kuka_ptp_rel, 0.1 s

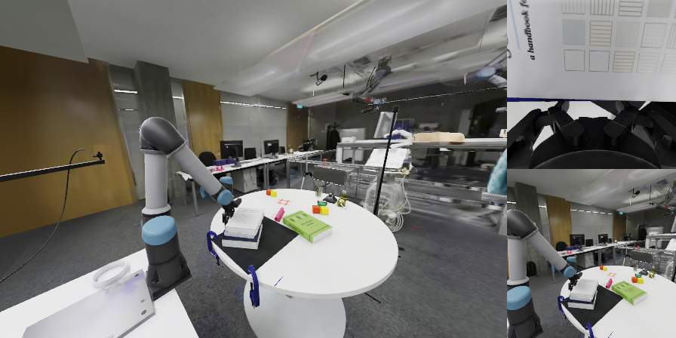R joints -185 -82 137 -145 -90 53, 390 105 60, -1 1 -100, -84 -54 1, 85. Camera -93 -663 590, 67 71 -20, 72 -69 -5

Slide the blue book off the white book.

PTP_REL {A1 -0.58, A2 0.06, A3 -0.32, A4 0.28, A5 0.00, A6 -0.58}
